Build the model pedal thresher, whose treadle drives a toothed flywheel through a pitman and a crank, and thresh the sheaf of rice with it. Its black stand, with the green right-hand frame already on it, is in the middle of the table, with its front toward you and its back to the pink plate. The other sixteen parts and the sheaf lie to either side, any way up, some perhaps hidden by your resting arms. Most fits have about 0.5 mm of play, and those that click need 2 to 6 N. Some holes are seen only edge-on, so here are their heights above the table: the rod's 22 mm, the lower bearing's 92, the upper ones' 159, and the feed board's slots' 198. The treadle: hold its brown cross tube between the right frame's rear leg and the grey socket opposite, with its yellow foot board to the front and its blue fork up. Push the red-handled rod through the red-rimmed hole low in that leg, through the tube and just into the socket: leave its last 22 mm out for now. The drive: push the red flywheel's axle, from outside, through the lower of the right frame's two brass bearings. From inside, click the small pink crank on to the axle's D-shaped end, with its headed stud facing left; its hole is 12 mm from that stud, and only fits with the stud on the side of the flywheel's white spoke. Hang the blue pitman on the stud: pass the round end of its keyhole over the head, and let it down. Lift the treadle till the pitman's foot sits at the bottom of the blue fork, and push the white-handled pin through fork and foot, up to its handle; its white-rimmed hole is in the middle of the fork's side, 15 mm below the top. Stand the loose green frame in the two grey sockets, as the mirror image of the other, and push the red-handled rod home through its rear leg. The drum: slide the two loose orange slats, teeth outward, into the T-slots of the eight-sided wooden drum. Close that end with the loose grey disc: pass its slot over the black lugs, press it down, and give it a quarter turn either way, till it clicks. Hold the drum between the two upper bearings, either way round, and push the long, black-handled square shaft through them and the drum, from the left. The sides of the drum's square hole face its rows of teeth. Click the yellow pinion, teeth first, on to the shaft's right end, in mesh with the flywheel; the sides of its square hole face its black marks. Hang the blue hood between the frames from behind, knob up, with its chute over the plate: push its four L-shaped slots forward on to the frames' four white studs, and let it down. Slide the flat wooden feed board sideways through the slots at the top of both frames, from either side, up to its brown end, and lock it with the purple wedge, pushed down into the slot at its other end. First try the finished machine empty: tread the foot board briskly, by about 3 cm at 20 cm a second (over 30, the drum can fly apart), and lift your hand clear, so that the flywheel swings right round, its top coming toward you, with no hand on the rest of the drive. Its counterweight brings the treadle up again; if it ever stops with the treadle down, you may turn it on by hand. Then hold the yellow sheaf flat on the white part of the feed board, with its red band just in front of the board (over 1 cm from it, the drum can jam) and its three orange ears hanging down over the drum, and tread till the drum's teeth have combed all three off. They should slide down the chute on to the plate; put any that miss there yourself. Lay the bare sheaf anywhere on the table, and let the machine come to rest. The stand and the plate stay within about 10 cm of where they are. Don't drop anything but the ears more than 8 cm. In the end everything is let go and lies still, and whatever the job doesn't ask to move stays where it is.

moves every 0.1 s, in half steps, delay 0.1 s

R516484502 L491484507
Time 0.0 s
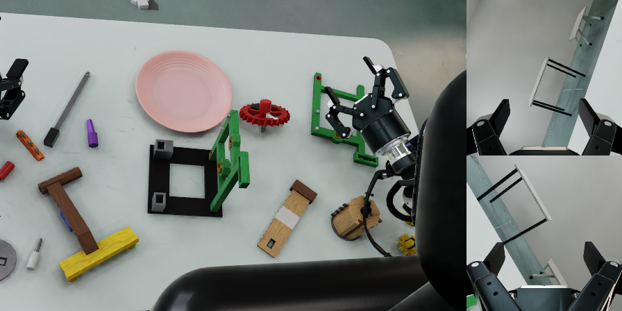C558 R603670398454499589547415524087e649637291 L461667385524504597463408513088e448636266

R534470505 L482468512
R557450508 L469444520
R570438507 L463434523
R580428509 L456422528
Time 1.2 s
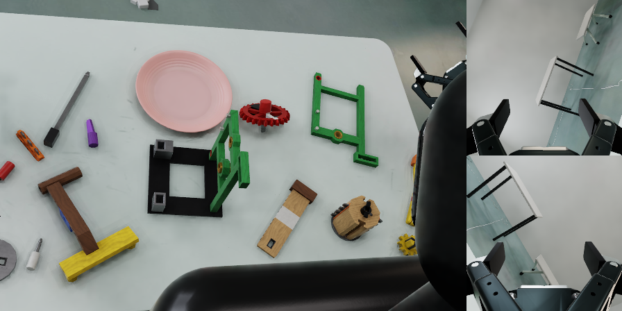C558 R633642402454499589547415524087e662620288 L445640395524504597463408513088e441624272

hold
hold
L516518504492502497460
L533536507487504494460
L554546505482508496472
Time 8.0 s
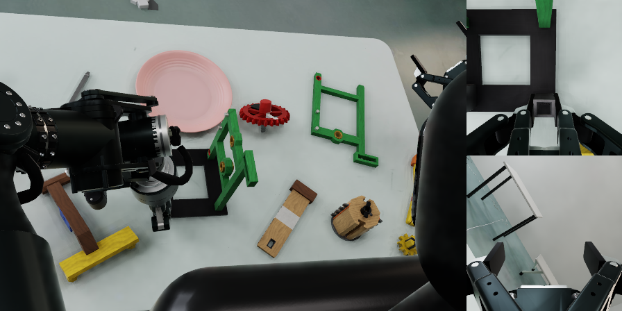C558 R633642402454499589547415524087e662620288 L529710334525597505483499599025e471608307

L512500485498490500490e509492505
L514500484498490500490e513486508
L512500484500492502490
L512500485500492500490
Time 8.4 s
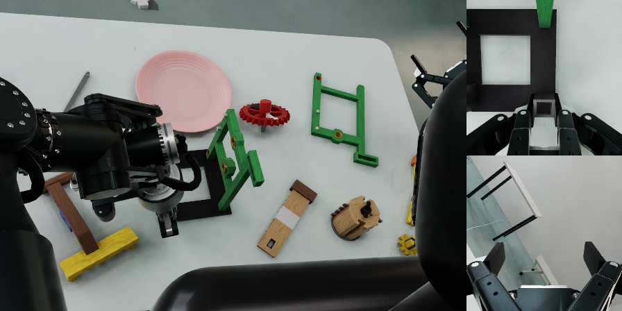C558 R633642402454499589547415524087e662620288 L531710332524597507475499597025e472607308

L514500486498490498490
L514500484498490498490e513488508
L514500484498490500490e519480511
L510500485500492502490
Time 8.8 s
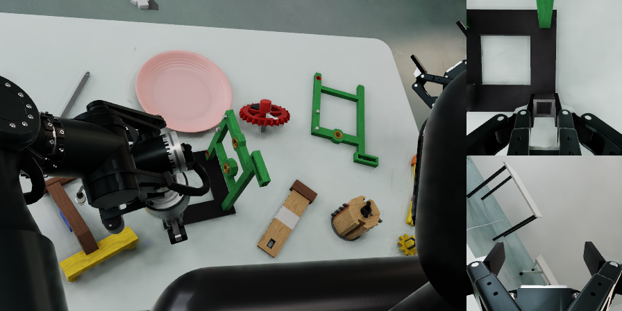C558 R633642402454499589547415524087e662620288 L533710330525597509467500594025e473607308

L512500485500492500490
L514500486498490500490e515490506
L512500489498494500490e517486508
L503500492
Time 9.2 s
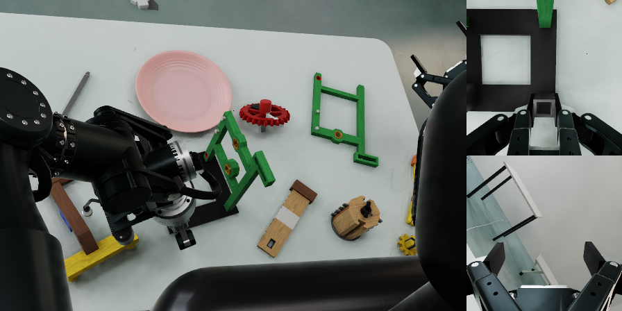C558 R633642402454499589547415524087e662620288 L535710329523597510461500592025e475606309

L503500494
L503500496
L501500496
L501500496
L503500496
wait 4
L500500498500500500518
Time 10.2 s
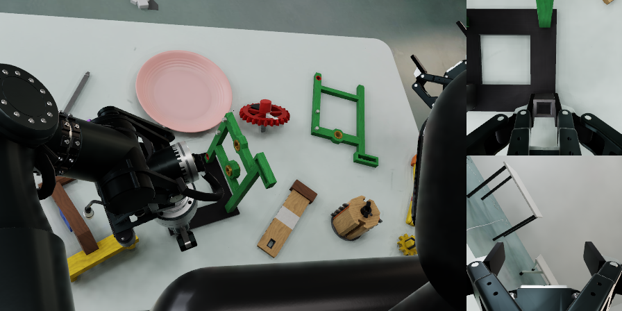C558 R633642402454499589547415524087e662620288 L535710328523597510461499592025e475605309

L500500498500500500518
L500500502500500500514
L497500504
L497500506
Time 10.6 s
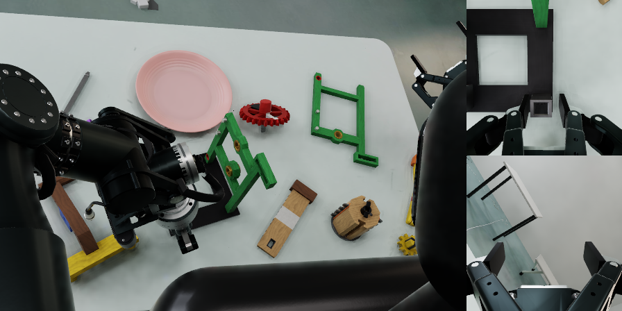C558 R633642402454499589547415524087e662620288 L535710327524597509462500592042e475605309

L497500504
L497500504
L494480499
L488460496
L488448496
L488448496e496434501
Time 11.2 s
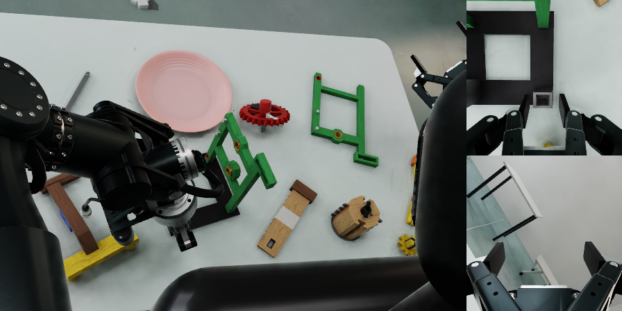C558 R633642402454499589547415524087e662620288 L533703327523597510461500592042e474600309

L494468499e505450505
L494488503
hold
hold
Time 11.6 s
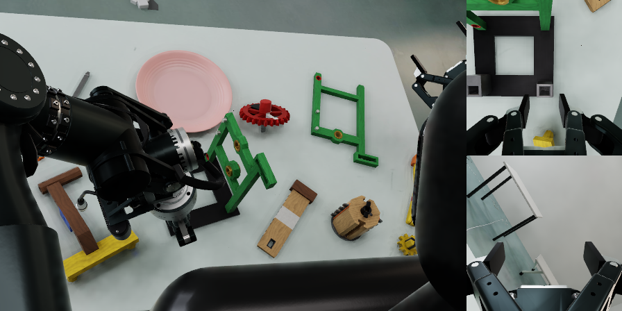C558 R633642402454499589547415524087e662620288 L532699327523597510461500592042e473594309

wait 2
L489498492500510500500
L478494487502518502500
L460486482506524503500
L452480479508532503500e489442490
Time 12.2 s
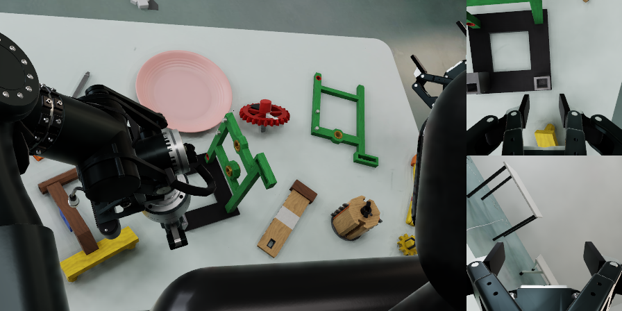C558 R633642402454499589547415524087e662620288 L529698325524597509473497596042e471590308

L442474482507536505500e490434487
L439468488509538505500
L443470488509536505500
L445472487507536505500
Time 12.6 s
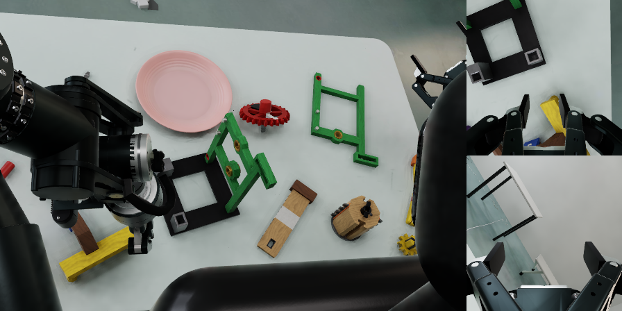C558 R633642402454499589547415524087e662620288 L517693321523597509500491600042e467580305

L451476489507536505500
L453480492507536507500
L457486492505536509500
L456492494505536511500
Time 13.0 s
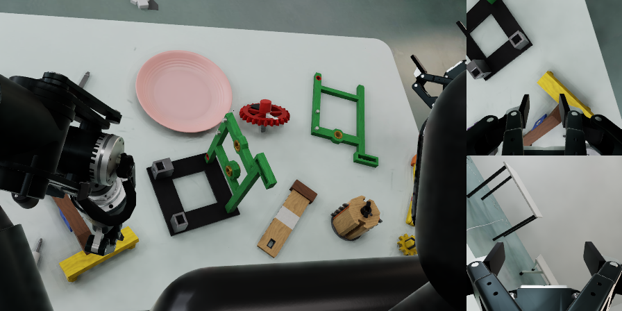C558 R633642402454499589547415524087e662620288 L507689319521598507528487595042e465573301

L458500498504536513500
L460506501504536515500
L463512507504536515500
L464514509502536516500e515504510
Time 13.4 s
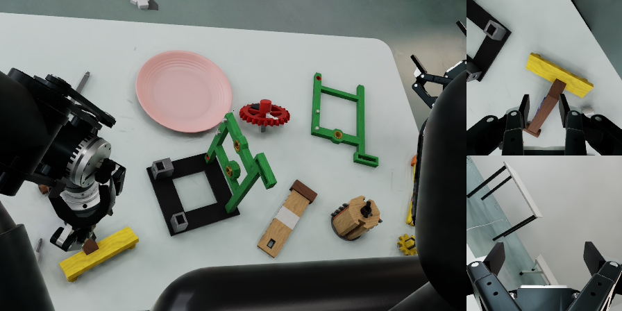C558 R633642402454499589547415524087e662620288 L499690318513599505554488583042e466570301

L468520514502534516500
L476522515502528514500
L483516510500520512500
L491514509499516508500
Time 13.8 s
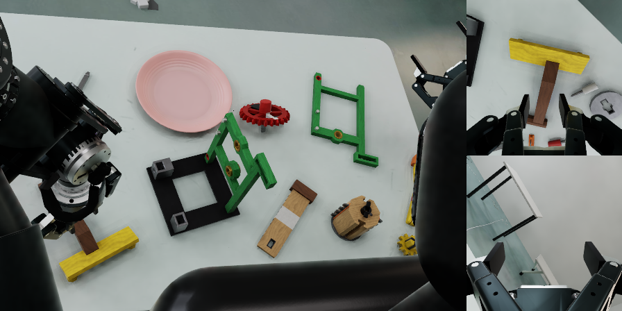C558 R633642402454499589547415524087e662620288 L493693321503600505571494570042e470572304

L493516509501516508500
L493516509501514508500
L493514507499514506500
L495508505499508504500
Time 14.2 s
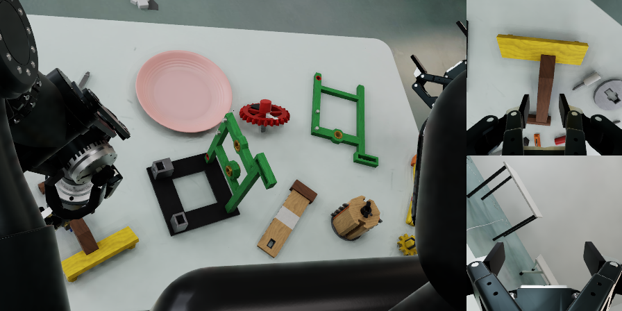C558 R633642402454499589547415524087e662620288 L492696323499600505578498562042e474573305

L497508506501506504500
L499510508501510506500
L497512508501510506500
L499508504500506502500
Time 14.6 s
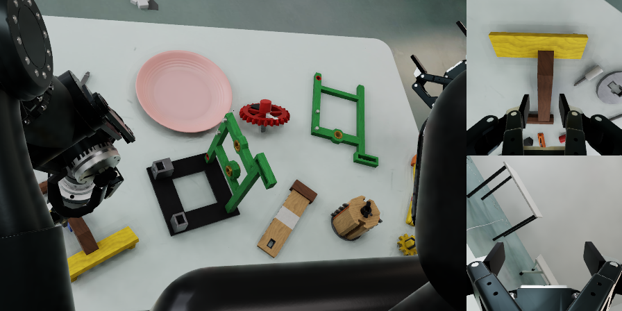C558 R633642402454499589547415524087e662620288 L491698324496600506582500557042e476574307

hold
hold
hold
hold
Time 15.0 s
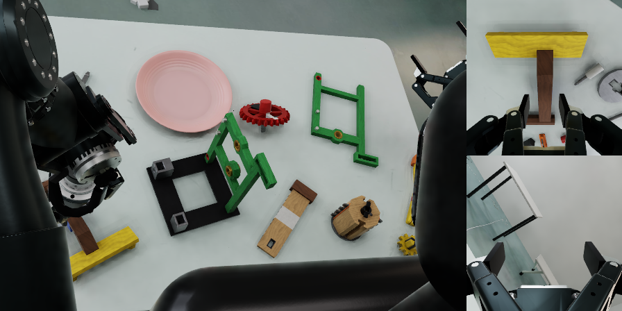C558 R633642402454499589547415524087e662620288 L491698324496600505582500557042e476576307

L500516500
L500530502
L498524500
L498520500
L498522500
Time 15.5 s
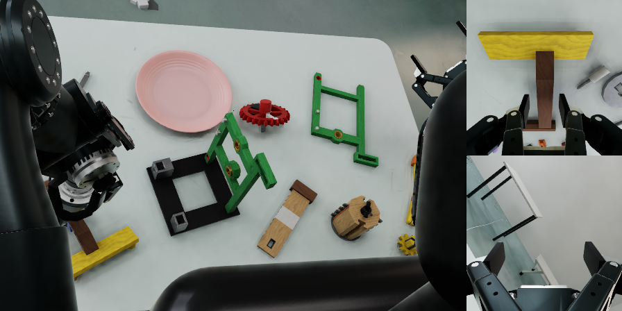C558 R633642402454499589547415524087e662620288 L491703325496600506582500557042e477579308

L500522498
L500518500
L500512500
L500510500
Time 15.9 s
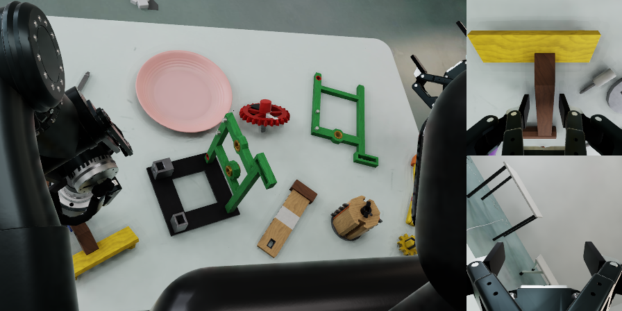C558 R633642402454499589547415524087e662620288 L491706324496600505582500557042e477582309

L500512500
L500516502
L500510502
L500504500500500500467e490508499
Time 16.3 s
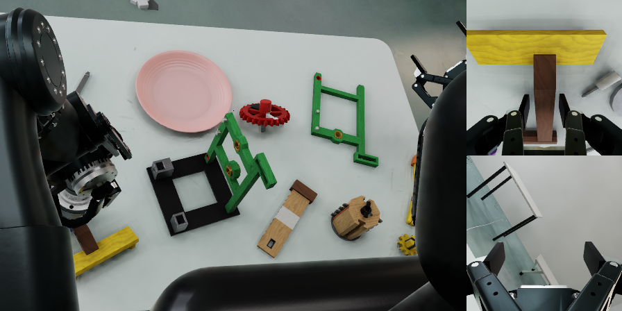C558 R633642402454499589547415524087e662620288 L491708325496600505582500557042e477584310

L500500500500500500467e490504499
L500500500500500500478
L500500500500500500486
L500500500500500500486
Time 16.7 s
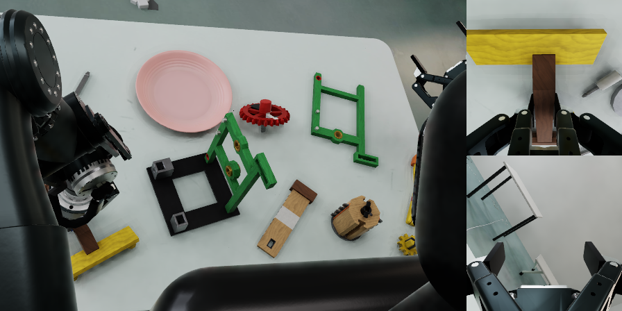C558 R633642402454499589547415524087e662620288 L491708325496600506583500556023e476583309

L500500500500500500486
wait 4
L500478500
L502454500
L517452508502498488490
L528460516505496478490
R486490482497494506469 L536466519506494471490
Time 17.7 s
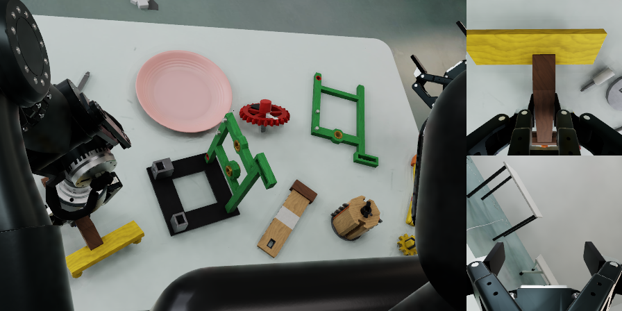C558 R633642402454499589547415524087e663619287 L494701326503600506582494557023e472579307

R474480466495488509469 L544466518507494465490
R460480454492484511480 L540468516506496469490
R452484451490482513500 L535472513506496473490
R452490453490482511500 L531476510505496476490
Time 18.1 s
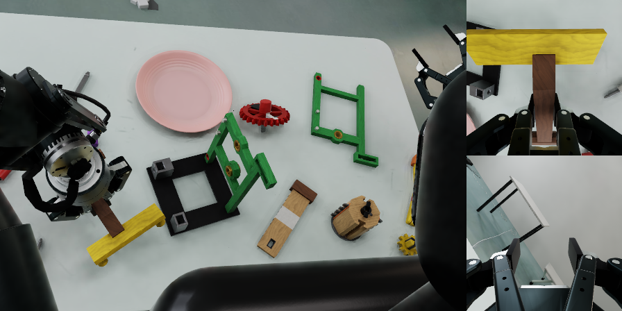C558 R625638394445499584552421533057e665616284 L502694329525596511576473559023e465576303

R452492455490484511500 L529476508503496476490
R446494452488484513500 L531474506503496474490
R442496450488482513500 L529472510505496476490
R468500469493490507500 L518484504502498486490
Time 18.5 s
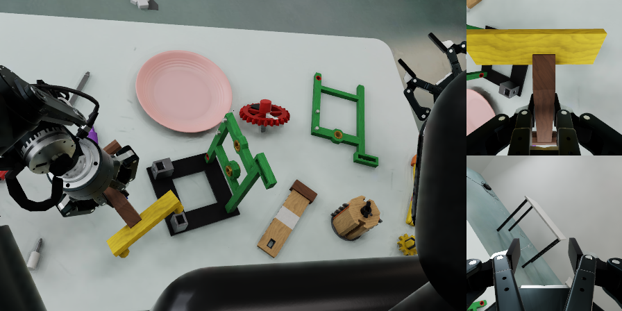C558 R614636385436499577554429545057e667612281 L508689331541590515569459560023e460576300

R468500469493490509500 L520482505502498484490
R455498458488486513500 L525474507505498478490
R442498448488482515500 L527468510505496476490
R466498469493490507500 L516480502502498486490
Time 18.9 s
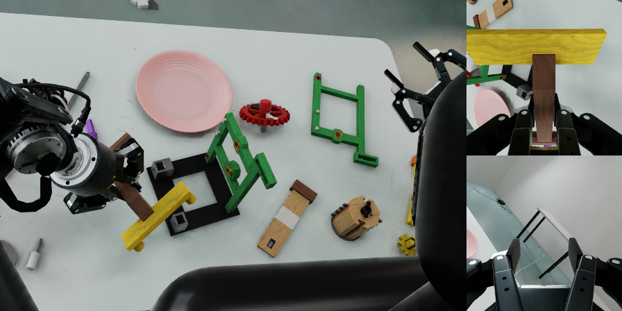C558 R605635377429498571555437554057e668610280 L513685332552584518562449560023e456577298

R466500467491490507500 L516478502502498484490e478508485
R456496456488488513500 L524470505503498478490e472512482
R447498446488484515500e502502486 L525466507505496475490
R468500467493490509500e501506490 L515480506504496484490
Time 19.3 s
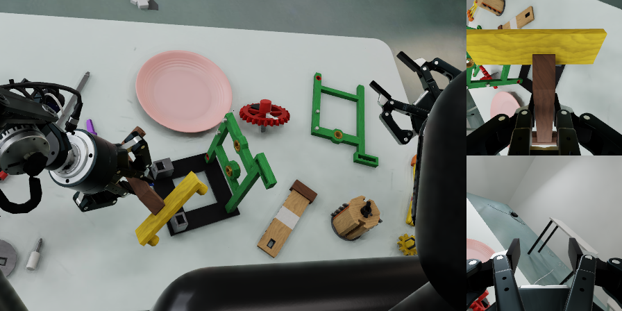C558 R597635369423497564555445563057e669609278 L517679333563575520553439559023e452579295

R470498468491492509500 L514478502502496486490
R458494456488488513500 L522466503503498478490
R447494444486484514500 L524460505505498475490
R468496465491490509500 L511478506504496486490
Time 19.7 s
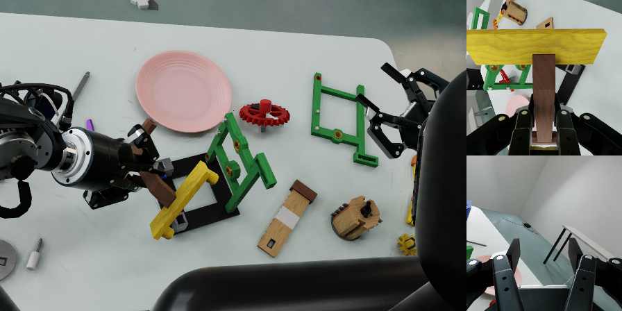C558 R589633361419495558554455571057e669609277 L521673334572565523544431558023e449580293

R470494466491492509500 L509476505502496486490
R462492454488490515500 L518464504503498478490
R451492443486486516500 L519458507505498475490
R453488443486486516500 L517458506505496475490
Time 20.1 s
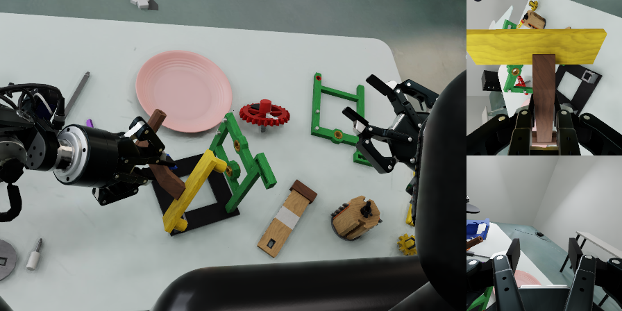C558 R581632353415492553552465578057e669610276 L524667335580555526533425557023e447582291

R453484443485486518500 L517456506503496474490
R457486446485486518500e498516488 L516458504503498476490
R457484446483486518500 L516456504503498474490
R459482446481488520500 L517452506504498472490
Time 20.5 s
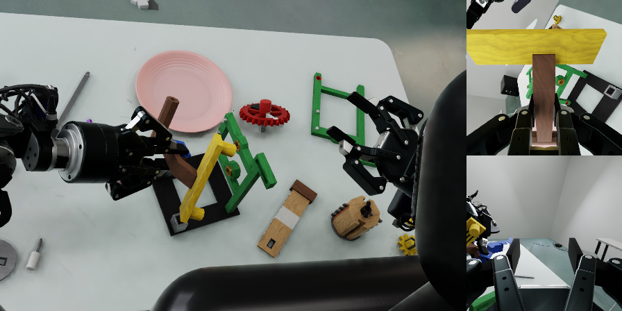C558 R572628342412486545548480586057e669611274 L528658336588538529518418555023e444584289

R462484451484490516500 L515458506503498476490
R462482451483490518500 L518454504503498474490e485526488
R461478446481488522500 L520446503502498470490e484532486
R469482458483490518500 L514458504501498476490
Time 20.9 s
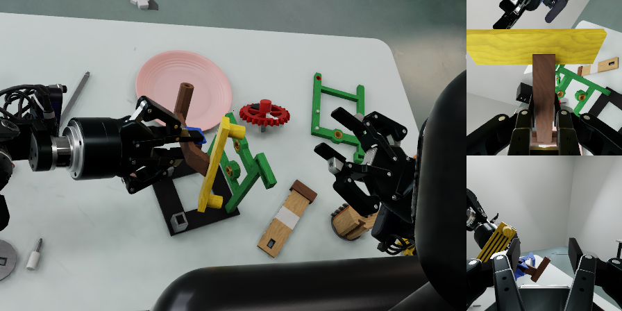C558 R564624332411479541542497591057e668615273 L532647336593520530501415553023e443588288

R469482458481492518500 L518454504502500474490
R462480451477492523500 L526438503502500468490
R472486466484494516500 L520458501501500478490e491534491
R473492474482496516500 L518464500501502480490e491540489
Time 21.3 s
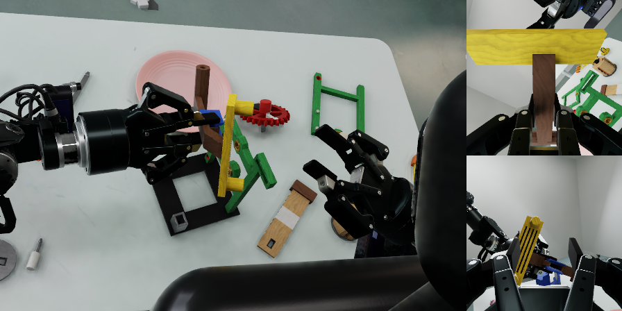C558 R558621324412473539537513592057e667620271 L536638337595503530486416552023e442593287

R468494471475496519500 L516456502499502476490
R473494474482496516500 L514468502500502482490
R478504485485500510500 L512478502500502488490e497528494
R475512489483502508500 L510480501499500490490e495530489
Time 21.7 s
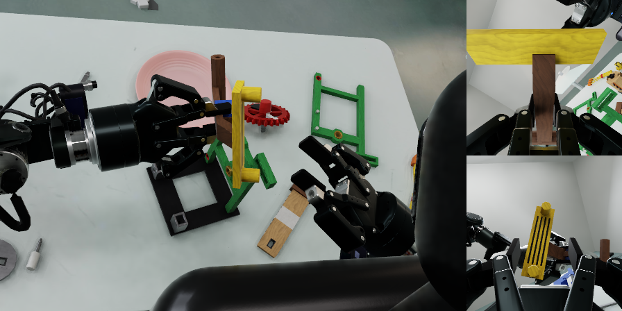C558 R553621320414470541533528590057e664626269 L539631337595491529477418552023e441599286

R476510487483500508500 L506482501499500490490
R483506492487500506500 L506488499499500492490
R489508494491500505500 L504492501
R488510496494500503500 Le495516491
